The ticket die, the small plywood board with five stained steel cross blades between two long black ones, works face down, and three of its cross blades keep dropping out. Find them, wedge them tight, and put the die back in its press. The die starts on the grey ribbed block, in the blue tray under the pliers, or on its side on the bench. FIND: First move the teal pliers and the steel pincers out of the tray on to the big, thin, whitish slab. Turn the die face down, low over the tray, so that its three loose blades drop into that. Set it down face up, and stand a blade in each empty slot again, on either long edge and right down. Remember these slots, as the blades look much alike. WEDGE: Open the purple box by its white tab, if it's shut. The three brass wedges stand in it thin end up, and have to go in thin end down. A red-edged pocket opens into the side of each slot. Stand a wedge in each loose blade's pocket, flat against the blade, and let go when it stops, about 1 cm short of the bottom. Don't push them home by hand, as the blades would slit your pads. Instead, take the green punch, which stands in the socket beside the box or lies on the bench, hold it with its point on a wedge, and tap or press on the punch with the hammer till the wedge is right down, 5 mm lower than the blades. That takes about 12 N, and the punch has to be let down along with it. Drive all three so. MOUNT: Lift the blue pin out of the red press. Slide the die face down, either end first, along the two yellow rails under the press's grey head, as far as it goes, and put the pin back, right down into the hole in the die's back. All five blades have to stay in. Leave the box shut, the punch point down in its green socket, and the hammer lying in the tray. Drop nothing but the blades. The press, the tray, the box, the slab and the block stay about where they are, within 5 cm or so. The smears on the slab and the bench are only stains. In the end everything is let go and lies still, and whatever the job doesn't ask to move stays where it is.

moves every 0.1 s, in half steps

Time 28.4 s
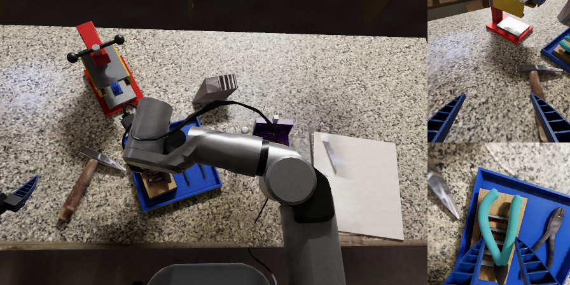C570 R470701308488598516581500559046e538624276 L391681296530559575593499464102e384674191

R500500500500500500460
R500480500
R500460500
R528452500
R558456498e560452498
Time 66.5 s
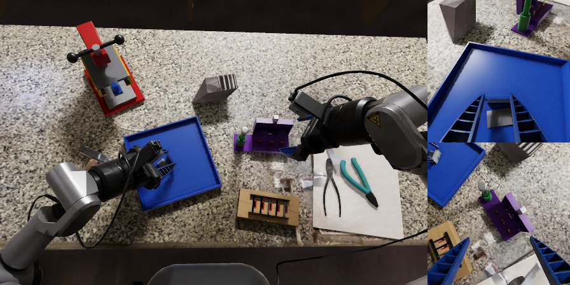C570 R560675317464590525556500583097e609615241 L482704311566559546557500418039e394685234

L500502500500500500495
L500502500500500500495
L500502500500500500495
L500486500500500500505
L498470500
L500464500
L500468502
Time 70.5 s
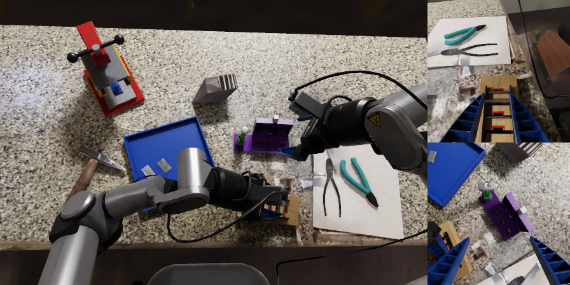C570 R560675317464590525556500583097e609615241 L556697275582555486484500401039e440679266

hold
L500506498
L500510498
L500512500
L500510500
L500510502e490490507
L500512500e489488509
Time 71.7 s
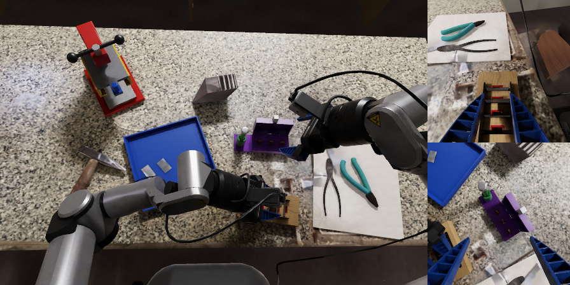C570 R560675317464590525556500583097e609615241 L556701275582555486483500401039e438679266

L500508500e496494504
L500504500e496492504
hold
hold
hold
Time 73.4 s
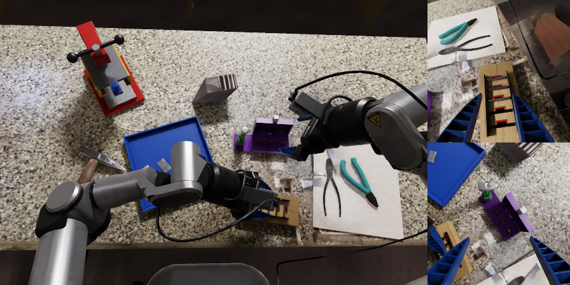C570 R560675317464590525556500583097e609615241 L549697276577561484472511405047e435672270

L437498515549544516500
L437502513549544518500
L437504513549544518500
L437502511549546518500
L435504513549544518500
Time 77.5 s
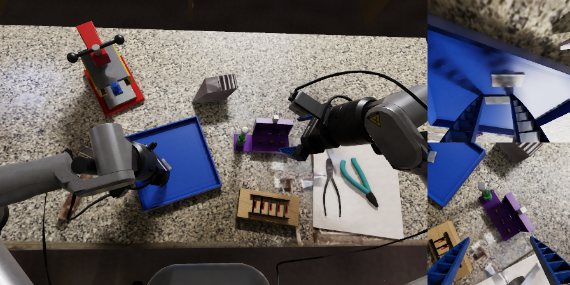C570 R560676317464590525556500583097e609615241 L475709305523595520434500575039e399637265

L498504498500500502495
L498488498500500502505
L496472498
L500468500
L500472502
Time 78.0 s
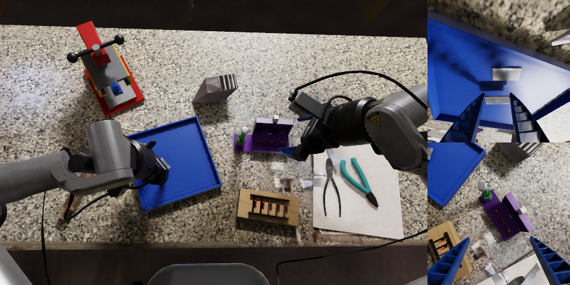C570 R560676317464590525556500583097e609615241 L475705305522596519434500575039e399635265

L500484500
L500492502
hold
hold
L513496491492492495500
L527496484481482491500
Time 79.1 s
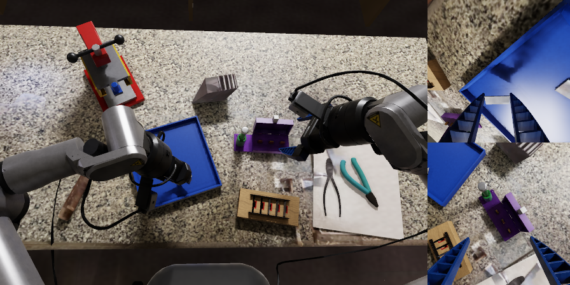C570 R560676317464590525556500583097e609615241 L492701294537592492414538533039e407638270

L571492463454454479500e517516509
L568492465453454481500
L568492465451456482500
L568492471451456482500
L568492473451456484500
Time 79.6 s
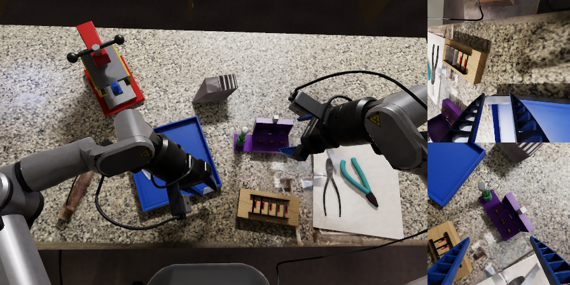C570 R560676317464590525556500583097e609615241 L510699285559577475420554476039e411645272

L566492477449458484500
L567492479449458484500e512554497
L565492483447458484500e510558493
L567490483447460482500
L565492485447460484500
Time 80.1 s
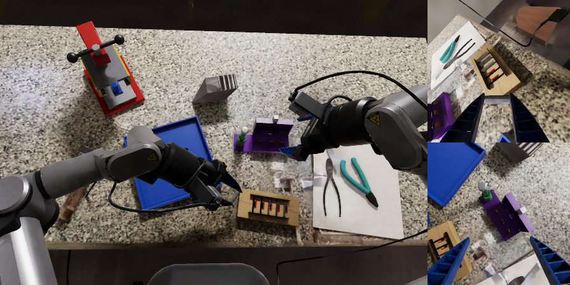C570 R560676317464590525556500583097e609615241 L528696281580553471447540425039e414657271

L563494483447460486500
L563494479447460486500
L563494479447462484500
L553500480457470487500e509544485
L543508483463474491500
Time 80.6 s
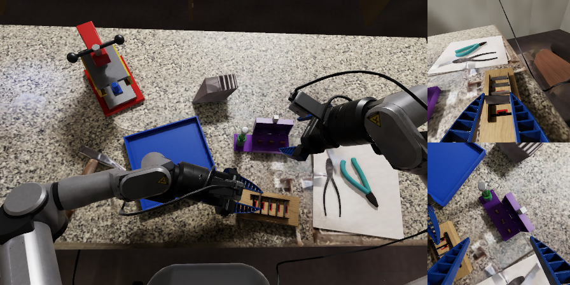C570 R560676317464590525556500583097e609615241 L543694278593531482480505402039e415666268

L523516490481486493500
L505528492496498498500
L500520498
L500506500
hold
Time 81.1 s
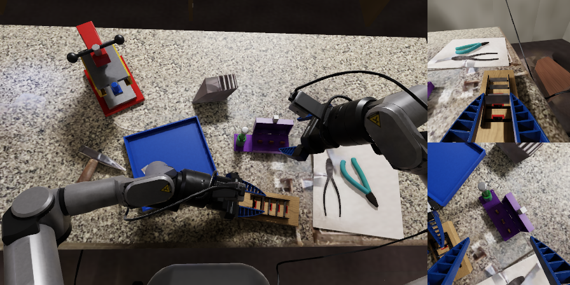C570 R560676317464590525556500583097e609615241 L545698277595528484483500401039e417670267

hold
L500504500
L502508500500500502500
L502510500500500504500
L502508500
L500508500
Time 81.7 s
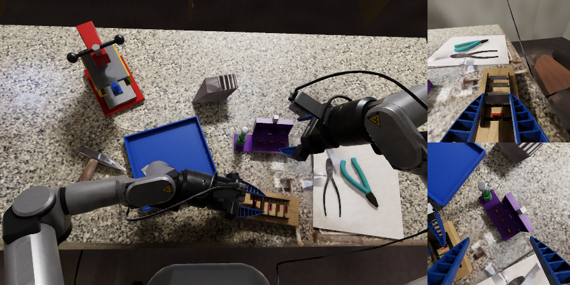C570 R560676317464590525556500583097e609615241 L545699277594530484483500401039e417670267

L500510500
L500512500
L500510500
L500508498
L500508498
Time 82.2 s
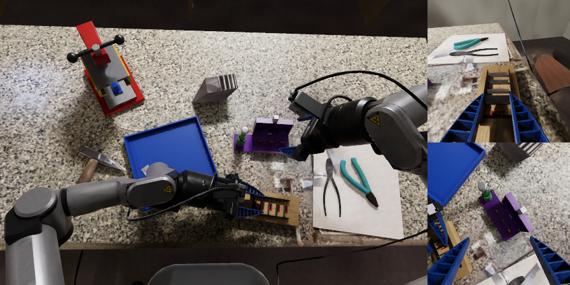C570 R560676317464590525556500583097e609615241 L545701277594530484483500401039e417671266

L500508500
L500506500
hold
hold
hold
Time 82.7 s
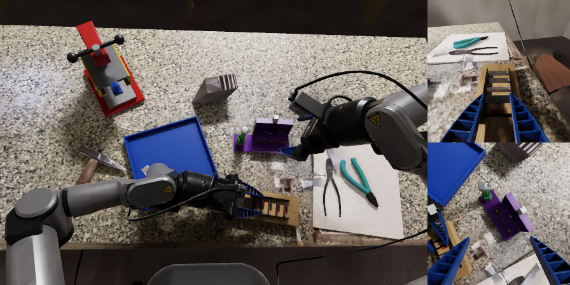C570 R560676317464590525556500583097e609615241 L545702277594530484483500401039e417672266

L500500500500500500514
L500500500500500500508
hold
hold
hold
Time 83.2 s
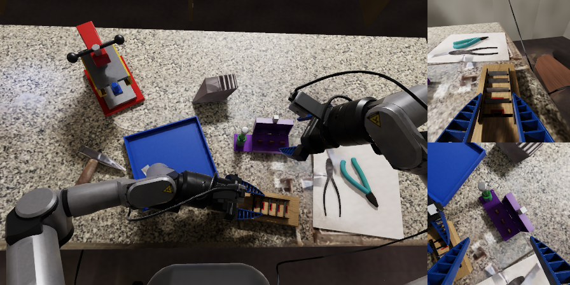C570 R560676317464590525556500583097e609615241 L545702277594530484483500401047e417670266

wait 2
L492480503
L484460503498500502500
L451468522496490524500
L423488538493482547500
L405500549496480558500
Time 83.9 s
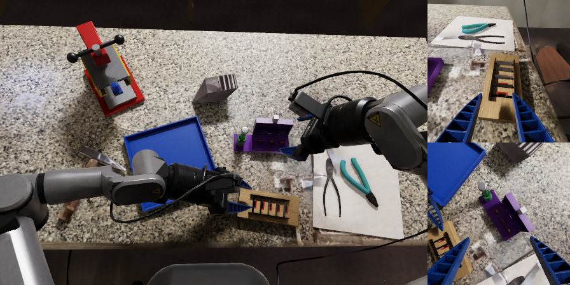C570 R560676317464590525556500583097e609615241 L533698282586549490494490401047e412651271

L403506547494478561500
L401508549495476563500e504394500
L401508547493476563500e516424499
L401504547490474561500
L397504546488472559500
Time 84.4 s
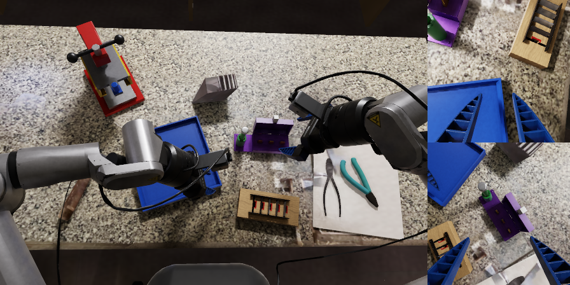C570 R560676317464590525556500583097e609615241 L507702293547588498524485404047e414626272

L392506538486472559500
L388508536486472559500
L386508532486470557500e545484509
L386508528486470557500e547492511
L403508521487474547500
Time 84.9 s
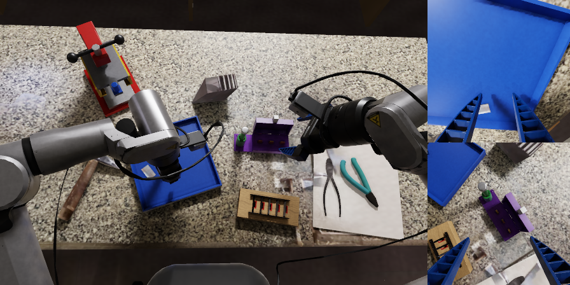C570 R560676317464590525556500583097e609615241 L478704301499600491554493416047e425619274

L421506518489478539500
L445504514492484527500
L465502509497490516500e530484500
L484500503499496508500e518482497
L492498505
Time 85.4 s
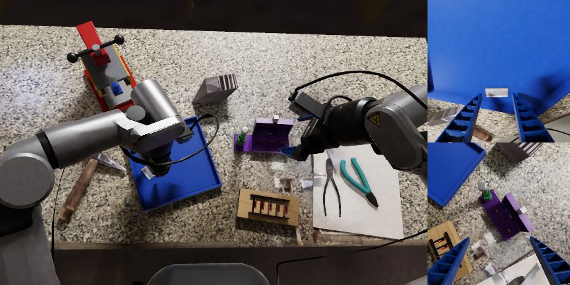C570 R560676317464590525556500583097e609615241 L467705303482597485563500422047e432618275

hold
hold
hold
L498514500
L498528500
L498528500
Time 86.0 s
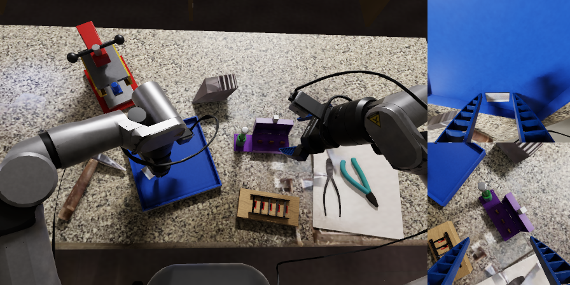C570 R560676317464590525556500583097e609615241 L467708303482597485563500422047e432619275

L500520500
L500510500
hold
hold
hold
L500502500500500500487
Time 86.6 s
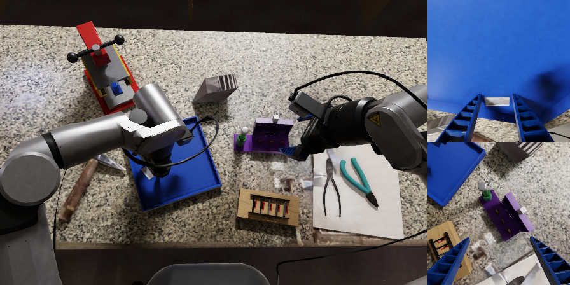C570 R560676317464590525556500583097e609615241 L467709303482597485563500422045e432620276

L500502500500500500487
L500502500500500500491
L500502500500500500495
L500502498500500500495
L500502498500500500495
L500486500500500500505
L500470500
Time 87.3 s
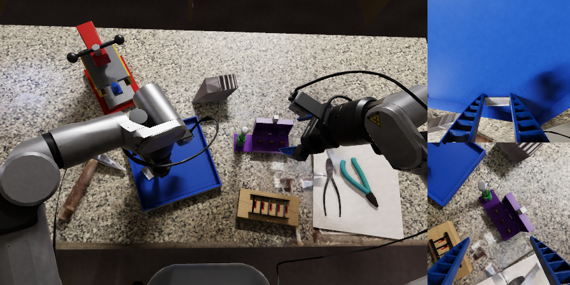C570 R560676317464590525556500583097e609615241 L467708303481597485563500422039e432620276

L500466500
L502472502
L502484500
L502492500
hold
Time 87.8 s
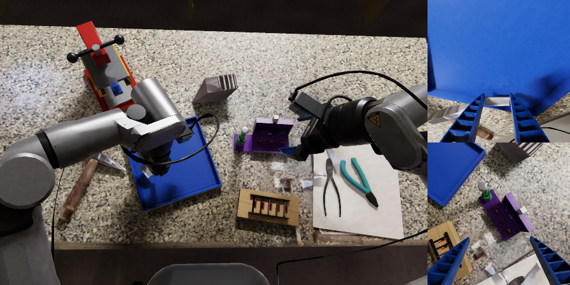C570 R560676317464590525556500583097e609615241 L467704303482597485563500422039e432617275

hold
hold
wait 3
L520498495503504488500
L537498489506510475500
L565496481511518461500
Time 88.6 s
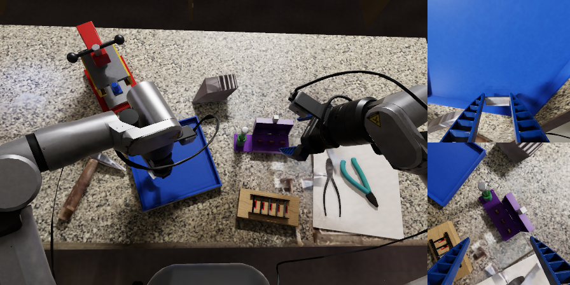C570 R560676317464590525556500583097e609615241 L473703302494599490559495419039e427617273

L582496474512524449500
L592494467514526443500
L594494467516526441500
L596494465516528439500
L596494465514526439500
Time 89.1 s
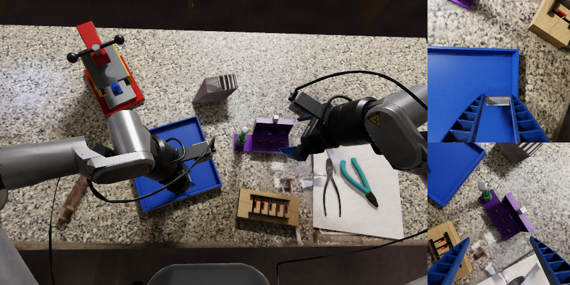C570 R560676317464590525556500583097e609615241 L498701294544590499531484406039e410622269

L596492463514526439500
L595490461514524439500
L595488459514522439500e474602496
L597486459512522439500e488626497
L601482456509522437500
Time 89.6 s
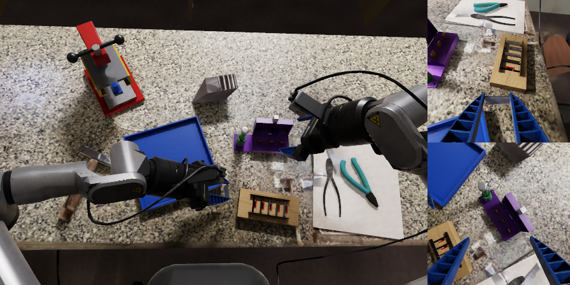C570 R560676317464590525556500583097e609615241 L523697284584553494499490400039e404644267

L599482461509520437500
L582490468506516447500
L568496475503512458500
L537510489500504478500
L512524497497500492500
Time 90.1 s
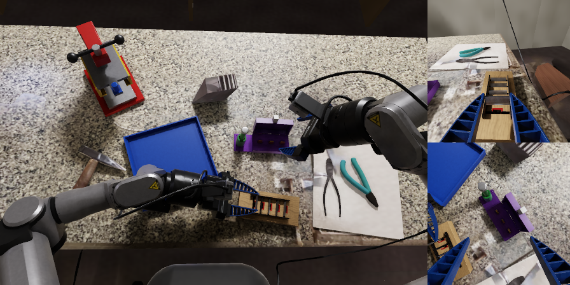C570 R560676317464590525556500583097e609615241 L540695277596522485485499401039e412674262

L500518502e505522486
L500508500
hold
hold
hold
L502504500500500504500
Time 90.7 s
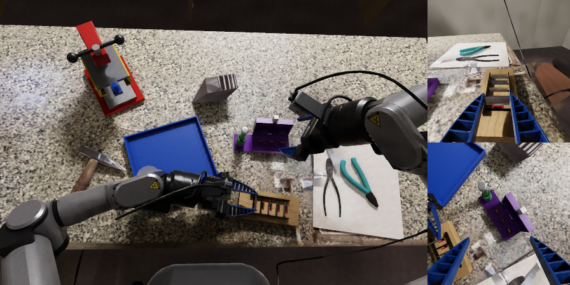C570 R560676317464590525556500583097e609615241 L540697278596522485485499401039e412677260

L502506500500500506500
L500508500502502506500
L498510500500502506500
L500508500
L500510500
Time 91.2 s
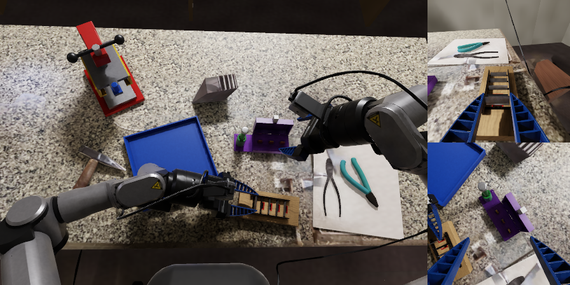C570 R560676317464590525556500583097e609615241 L540699278595525484484499401039e413675262

L500512500
L500512500
L500510500
L500510500
L500510500
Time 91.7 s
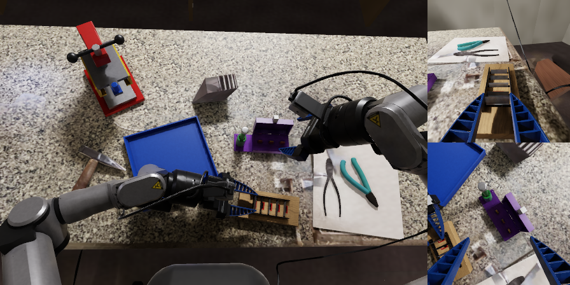C570 R560676317464590525556500583097e609615241 L540700278595526484484499401039e413675262

L498510500
L500500500
hold
hold
hold
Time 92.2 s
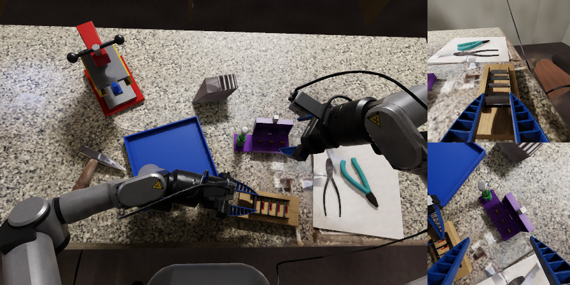C570 R560676317464590525556500583097e609615241 L540700278595526484484499401039e413676262

hold
L498498498502500500500
L496496498
L496500498
L498506500
L500506500
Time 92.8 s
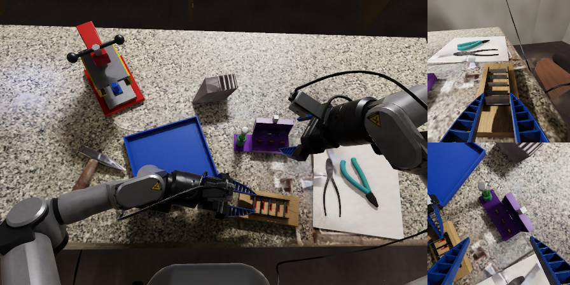C570 R560676317464590525556500583097e609615241 L539701277595526485484500401039e413675261

L500508500
L500508500
L500506500
hold
hold
hold
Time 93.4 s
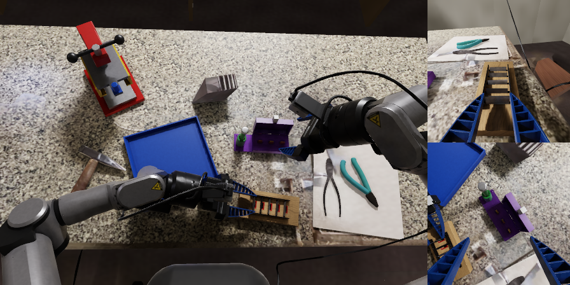C570 R560676317464590525556500583097e609615241 L539702277595526485484500401039e413676261

R500500500500500500460 L500500502500500500514
R500500500500500500460 L500500502500500500508
R500500500500500500460
R500500500500500500460
R500500500500500500471
